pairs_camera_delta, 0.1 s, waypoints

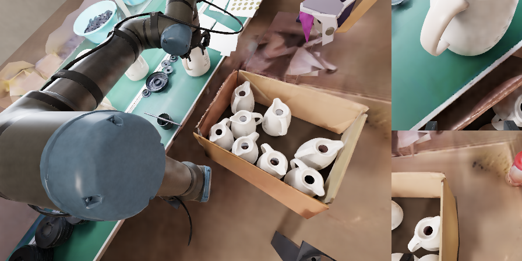R 527 19 214, 45 -8 89, 82 42 -38, 88. L 0 -317 724, 15 15 98, 90 -42 -7, 56. Camera 764, -25 -39 -89

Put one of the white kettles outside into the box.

R: position x=+0 y=+0 z=+0 | L: position x=-44 y=-38 z=+31 rotation rx=+5.8 ry=+8.8 rz=+20.2 grip=-1
